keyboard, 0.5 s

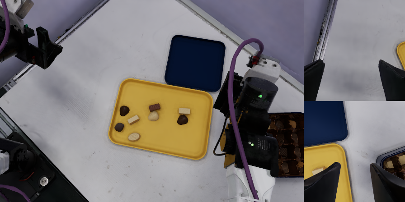R 207 607 186, 26 67 70, 93 1 -36, 47. L -282 539 324, 44 51 73, 86 0 -52, 86. Camera 762, -2 96 28, 100 2 0

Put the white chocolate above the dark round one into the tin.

R> a63 f35 w9 k6 q8 j1
